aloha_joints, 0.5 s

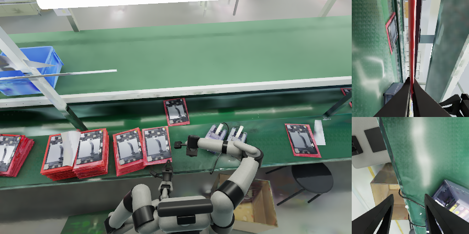R joints -72 42 -76 -116 31 73 -39, 373 -96 205, 1 0 -100, 98 -22 1, 44. L joints 12 51 -63 -129 106 -56 -22, 355 55 132, 99 -15 -2, 2 0 100, 2. Camera -91 28 1303, 56 -4 -83, -9 -100 -2
[0.212, 0.885, -1.104, -2.253, 1.843, -0.974, -0.386, 0.03, -1.249, 0.726, -1.330, -2.033, 0.539, 1.273, -0.673, 0.49]

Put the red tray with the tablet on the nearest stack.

[0.315, 0.899, -0.814, -2.299, 2.038, -1.063, -0.447, 0.00, -1.249, 0.726, -1.330, -2.033, 0.539, 1.273, -0.673, 0.50]
